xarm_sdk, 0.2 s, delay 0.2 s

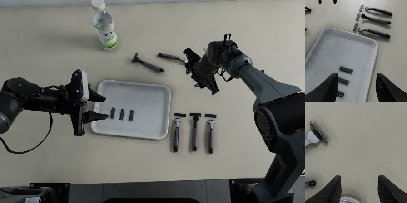R 382 -155 63, 15 18 -97, -81 -54 -23, 46. L 239 128 179, 9 -74 -67, -99 -16 5, 48. Camera -6 -13 863, 36 0 -93, -2 -100 -1
right.set_servo_cartesian([381.7, -154.5, 62.8, -166.9, 3.4, -55.7])
right.set_gripper_position(394)
left.set_servo_cartesian([238.6, 127.5, 178.7, 176.0, -48.0, -77.8])
left.set_gripper_position(410)

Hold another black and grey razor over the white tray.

right.set_servo_cartesian([467.5, -104.6, 63.3, -169.6, 21.9, -96.8])
right.set_gripper_position(386)
left.set_servo_cartesian([238.6, 127.6, 178.7, 176.1, -48.0, -77.9])
left.set_gripper_position(413)
